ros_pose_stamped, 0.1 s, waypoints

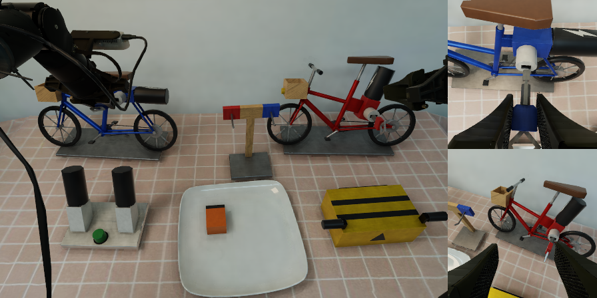R 412 -277 271, 75 29 -59, 37 -93 1, 61. L 494 266 192, 46 0 -89, -4 -100 -3, 23. Camera 15 16 541, 70 1 -72, 0 -100 -2
right_pose: {position: {x: 0.4124, y: -0.2773, z: 0.2712}, orientation: {x: -0.877, y: -0.169, z: -0.443, w: 0.081}}
right_gripper: {position: 0.0612}
left_pose: {position: {x: 0.4940, y: 0.2664, z: 0.1918}, orientation: {x: -0.972, y: 0.023, z: -0.234, w: 0.008}}
left_gripper: {position: 0.0234}

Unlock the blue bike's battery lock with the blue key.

right_pose: {position: {x: 0.4120, y: -0.2777, z: 0.2708}, orientation: {x: -0.877, y: -0.164, z: -0.443, w: 0.084}}
right_gripper: {position: 0.0623}
left_pose: {position: {x: 0.4957, y: 0.2664, z: 0.1883}, orientation: {x: -0.973, y: 0.023, z: -0.230, w: 0.014}}
left_gripper: {position: 0.0000}
